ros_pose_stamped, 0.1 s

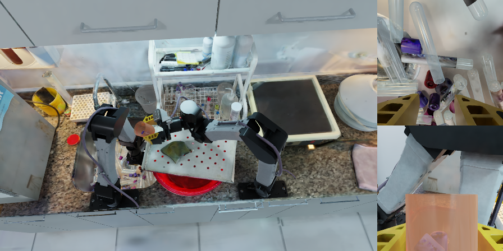R 195 145 235, -17 99 0, 98 17 9, 50. L 210 247 -156, -12 1 -99, -18 -98 2, 30. Camera -197 -5 967, 48 -1 -88, -6 -100 -2
right_pose: {position: {x: 0.1951, y: 0.1449, z: 0.2352}, orientation: {x: -0.431, y: -0.562, z: -0.479, w: 0.518}}
right_gripper: {position: 0.0499}
left_pose: {position: {x: 0.2096, y: 0.2471, z: -0.1561}, orientation: {x: 0.994, y: -0.092, z: -0.060, w: 0.002}}
left_gripper: {position: 0.0301}

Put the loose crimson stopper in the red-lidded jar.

right_pose: {position: {x: 0.1951, y: 0.1449, z: 0.2349}, orientation: {x: -0.432, y: -0.562, z: -0.479, w: 0.518}}
right_gripper: {position: 0.0296}
left_pose: {position: {x: 0.2048, y: 0.2510, z: -0.1718}, orientation: {x: 0.994, y: -0.088, z: -0.069, w: -0.006}}
left_gripper: {position: 0.0302}
